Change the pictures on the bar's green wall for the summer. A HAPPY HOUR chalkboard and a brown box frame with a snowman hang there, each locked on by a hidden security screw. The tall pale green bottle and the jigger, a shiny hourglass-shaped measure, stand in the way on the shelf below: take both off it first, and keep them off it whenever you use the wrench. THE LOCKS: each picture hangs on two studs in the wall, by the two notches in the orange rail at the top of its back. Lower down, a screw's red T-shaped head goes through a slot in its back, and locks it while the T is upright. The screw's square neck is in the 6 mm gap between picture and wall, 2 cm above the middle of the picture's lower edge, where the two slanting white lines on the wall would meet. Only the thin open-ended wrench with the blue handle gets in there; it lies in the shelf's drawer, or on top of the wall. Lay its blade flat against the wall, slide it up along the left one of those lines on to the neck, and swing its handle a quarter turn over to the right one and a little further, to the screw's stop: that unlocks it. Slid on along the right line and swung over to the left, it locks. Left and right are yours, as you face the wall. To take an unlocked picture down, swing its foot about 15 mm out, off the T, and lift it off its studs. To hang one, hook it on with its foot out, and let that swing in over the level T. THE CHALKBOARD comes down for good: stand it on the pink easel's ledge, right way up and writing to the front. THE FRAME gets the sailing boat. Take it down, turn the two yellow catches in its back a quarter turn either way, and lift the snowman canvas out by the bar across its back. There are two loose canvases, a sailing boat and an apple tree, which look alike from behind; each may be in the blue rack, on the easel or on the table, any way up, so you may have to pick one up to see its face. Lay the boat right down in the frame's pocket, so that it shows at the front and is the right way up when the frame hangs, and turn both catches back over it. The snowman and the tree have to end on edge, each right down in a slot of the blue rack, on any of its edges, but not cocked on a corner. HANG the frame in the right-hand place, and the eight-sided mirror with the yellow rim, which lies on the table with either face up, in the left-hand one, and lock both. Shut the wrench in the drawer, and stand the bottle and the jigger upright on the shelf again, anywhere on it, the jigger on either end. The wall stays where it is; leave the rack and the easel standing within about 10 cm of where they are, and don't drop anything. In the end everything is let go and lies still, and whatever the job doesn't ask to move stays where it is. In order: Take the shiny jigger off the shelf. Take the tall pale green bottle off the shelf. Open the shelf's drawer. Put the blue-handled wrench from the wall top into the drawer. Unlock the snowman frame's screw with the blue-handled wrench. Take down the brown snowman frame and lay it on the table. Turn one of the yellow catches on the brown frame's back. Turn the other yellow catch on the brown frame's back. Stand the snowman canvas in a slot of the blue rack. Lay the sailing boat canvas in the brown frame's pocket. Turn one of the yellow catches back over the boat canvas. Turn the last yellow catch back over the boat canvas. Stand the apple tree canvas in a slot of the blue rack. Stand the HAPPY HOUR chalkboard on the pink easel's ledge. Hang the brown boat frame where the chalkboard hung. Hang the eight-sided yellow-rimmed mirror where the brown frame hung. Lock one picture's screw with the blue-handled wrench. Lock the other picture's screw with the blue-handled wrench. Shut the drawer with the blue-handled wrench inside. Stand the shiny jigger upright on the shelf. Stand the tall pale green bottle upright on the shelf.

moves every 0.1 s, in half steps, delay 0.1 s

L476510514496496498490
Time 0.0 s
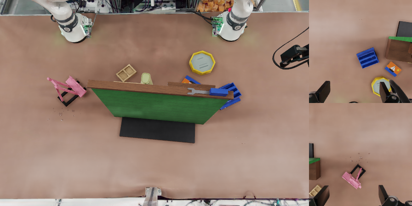C570 R352637320502600502400502503085e357598433 L613640332502600505400502497085e620593445

L450520528490492496490
L428528540486490496490
L440520544488492496500
L440518558486492494500
L442518560484490494500
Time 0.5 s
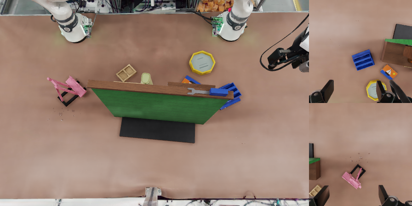C570 R352637320502600502400502503085e357598433 L602644335502600501400503492075e619592451

L434524564480486492500
L452520554484490492500
L452522556484490492500
L452522554484490490500
L442526556480488490500
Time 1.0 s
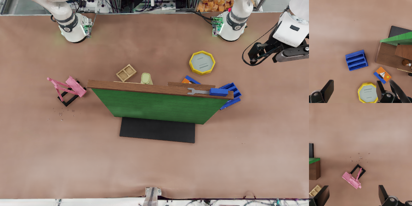C570 R352637320502600502400502503085e357598433 L590649342504600493401503485075e618591462

L458518546484492490500
L454520548484490490500
L454522548482490490500
L442526548480488490500
L458518540482490490500
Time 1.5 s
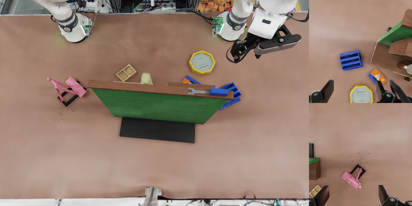C570 R352637320502600502400502503085e357598433 L578654348508599486403505478075e617590469

L456520540482490490500
L452522536480490490500
L442528536478488490500
L458520530482490492500
L454522528482490492500
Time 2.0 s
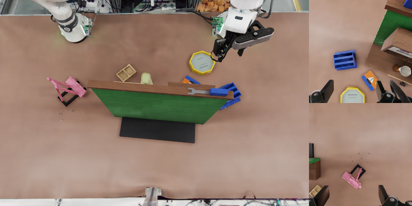C570 R352637320502600502400502503085e357598433 L567660353512597479404506472075e615591474

L452524524480490492500
L442530524478488492500
L456522520482492492500
L452526516482492492500
L446530508482490492500
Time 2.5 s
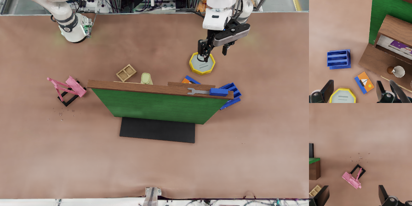C570 R352637320502600502400502503085e357598433 L556666358517594472407506465075e613591475

L434538504480488492500
L446532502484492494500
L440538494486492494500
L438540488484490494500
L428546484482488494500
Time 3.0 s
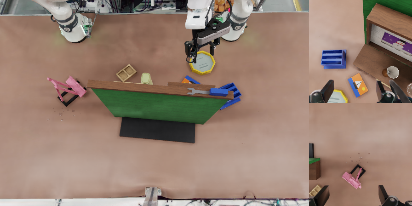C570 R352637320502600502400502503085e357598433 L546672360523591464409506458075e610591472

L440532484488492498500
L434532480488492498500
L432532474486490498500
L424536474484488496500
L416546479486488496500
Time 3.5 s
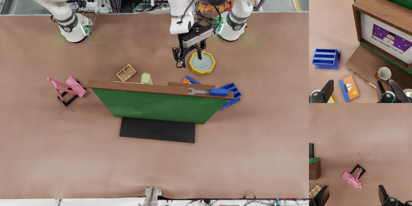C570 R352637320502600502400502503085e357598433 L535680360528586457412505452075e607592462

L410550479486488496500
L426538480490490496500
L426538484490490496500
L428536484490488496500
L442522486490490498500
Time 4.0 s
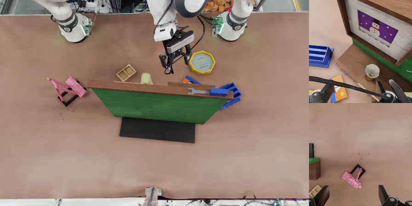C570 R352637320502600502400502503085e357598433 L522690357533581452416503446075e601597443

L450528482492492498500
L462528476492494498500
L470528472492494496500
L476520476492494496500
L480518478492496496500
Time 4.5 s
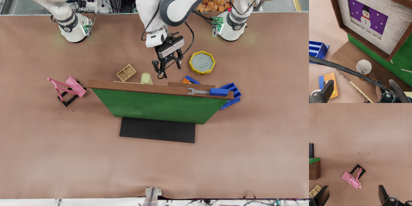C570 R352637320502600502400502503085e357598433 L516696356535580451418501443075e597602434

L482514480494496496500
L486510482494498498500
L488508482494498498500
L488506482492498498500
L488506482492498498500
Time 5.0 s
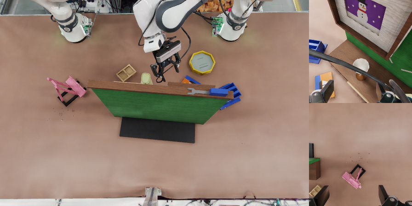C570 R352637320502600502400502503085e357598433 L515701354537579451419501441075e594605430

L486508482492498498500
L488504484494498498500
L488498486494498498500
L490494488
L492490490494500496500
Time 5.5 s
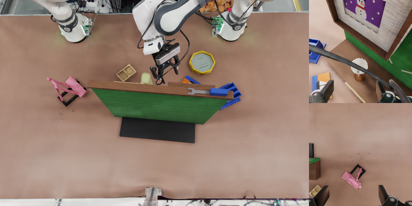C570 R352637320502600502400502503085e357598433 L514703353537578450420501441075e593606428

L492490492494500496500
L492490492494500496500
L492492494
L494496496
L498500496
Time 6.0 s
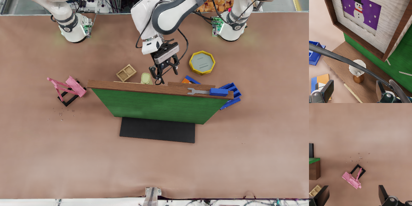C570 R352637320502600502400502503085e357598433 L513702352538577448419500441075e592607428

hold
hold
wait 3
L508512492
L514524484
L520538476
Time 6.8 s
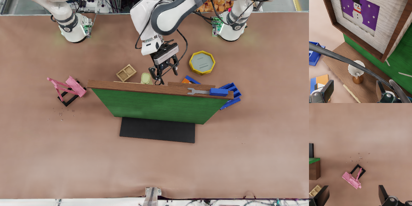C570 R352637320502600502400502503085e357598433 L514702350539576448420501440075e592608427

L524548474
L524554474
L526554474
L520540484
L514524492
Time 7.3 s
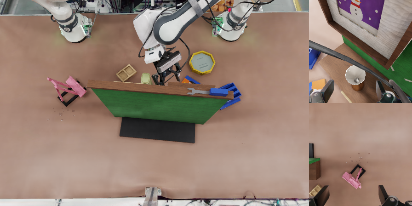C570 R352637320502600502400502503085e357598433 L517710345540576449420501440075e591610424

L508512500
L504504502
L508510498
L514514494
L518518492
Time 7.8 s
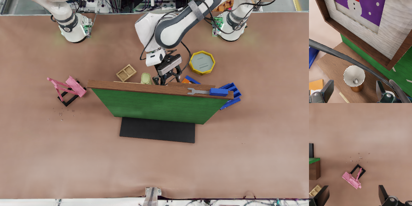C570 R352637320502600502400502503085e357598433 L517712344539576448420501440075e592610423

L518520490
L516522488
L514522488
L514524486
L512524488
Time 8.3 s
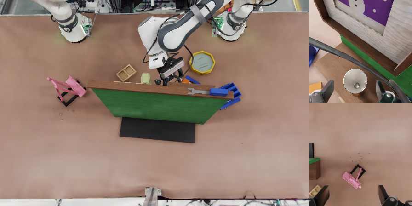C570 R352637320502600502400502503085e357598433 L520715342539576448420501440075e592611422

L510522490
L508520492
L508520492
L508518492
L508518492
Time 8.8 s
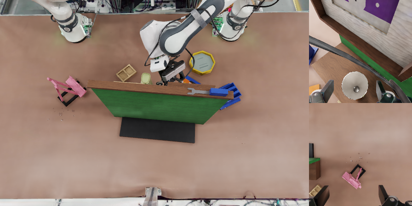C570 R352637320502600502400502503085e357598433 L522718340539576448420501441075e593612421

L508516492
L506512494
L504510496
L502508498
L502506500
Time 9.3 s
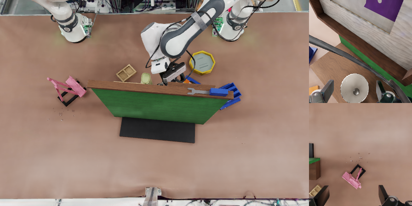C570 R352637320502600502400502503085e357598433 L523720339539576448420501440075e593612420

L502506500502500502460
L502506500502500502460
L502504500502500502460
L502504500502500500460
L500502502502500500460
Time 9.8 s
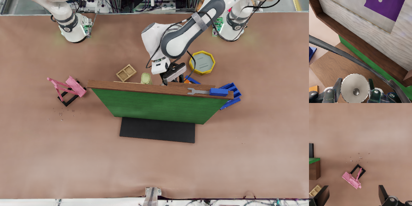C570 R352637320502600502400502503085e357598433 L523720339539576448420500441047e593612420

L500502502502500500460
L500502502502500500460
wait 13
L500484506
L500466510
L502458524
L504454532
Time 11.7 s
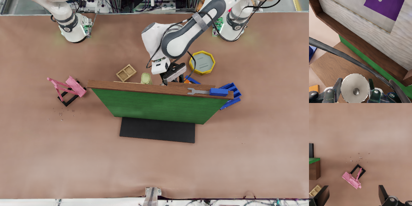C570 R352637320502600502400502503085e357598433 L522720340538578450420501441047e593612420

L510450534
L514450526494500498490
L520450524492500496490
L522452522492500496490
L522454522492498496490
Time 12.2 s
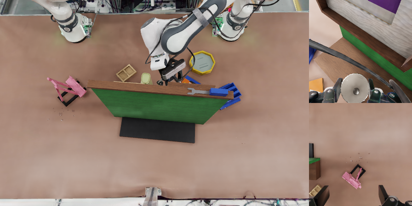C570 R352637320502600502400502503085e357598433 L521718345537579451419501441047e594610422

L522454522492498496490
L522454520492498496490
L522454520492498496490
L522456516490498496490
L520458512490498496490
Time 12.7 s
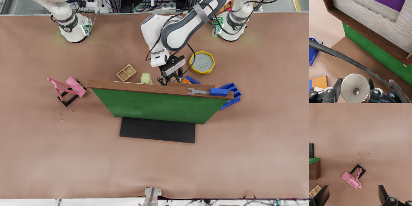C570 R352637320502600502400502503085e357598433 L521717348537579452419502441047e595608424

L520460506490498498490
L520462504492496498490
L518462502492496498490
L518462502492496498490
L516464502492498498490
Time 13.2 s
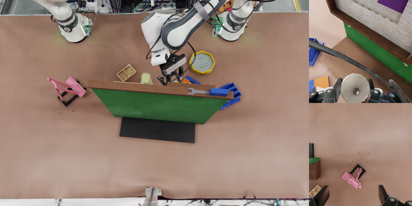C570 R352637320502600502400502503085e357598433 L522715349537579451419502441047e595607426

L512472504492498498490
L508484502
L504498502
L498506500
L496508498
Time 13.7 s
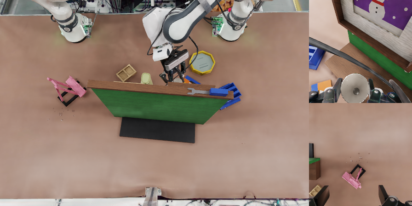C570 R352637320502600502400502503085e357598433 L524711350539576448420500440047e596604429

L494508496
L492506496
L492506496
L492506496
L492506496
L492506496
L492506496
L492504496
L494502496
L494500496
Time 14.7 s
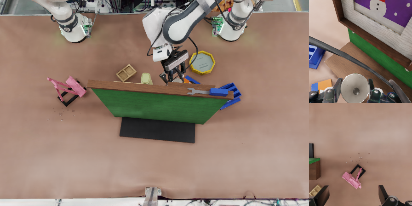C570 R352637320502600502400502503085e357598433 L524712350539577449420501440047e596605429

L498498496
hold
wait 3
L528488508
L556478518500502500490
L578470524
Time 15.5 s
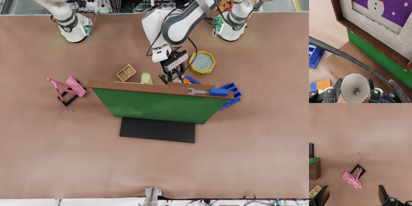C570 R352637320502600502400502503085e357598433 L524712349539577449420500440047e597604430

L600460533500506500490
L614452539500506500490
L620448545498508498490
L600458541498506498490
L602462539498506498490
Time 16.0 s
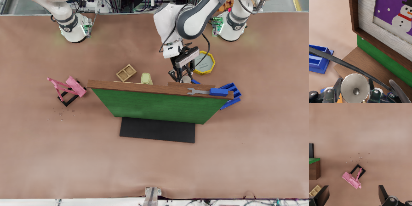C570 R352637320502600502400502503085e357598433 L536707352537577449419500441047e602598440

L604466535
L614468531
L596474523
L600476513498506498490
L604480503498506500490
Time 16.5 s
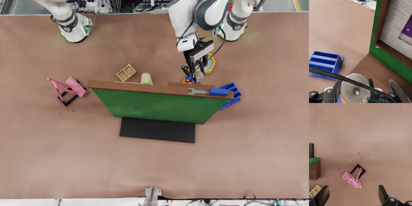C570 R352637320502600502400502503085e357598433 L550702355537577448418500443047e607592456

L612484497500506500490
L594488499
L588494487
L584500477
L588506463498506500490
